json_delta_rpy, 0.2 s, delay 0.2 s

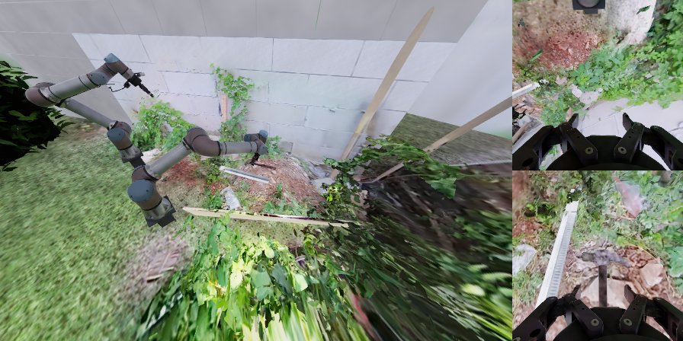R 807 -402 64, -23 10 -97, 90 40 -17, 87. L 379 428 540, 47 -2 -88, 2 100 -1, 88. Camera 137 -1172 998, 47 52 -71, 74 -67 0

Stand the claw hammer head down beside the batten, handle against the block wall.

{"right": {"position": {"x": -0.6, "y": 0.2, "z": -1.4}, "grip": 0.53}}
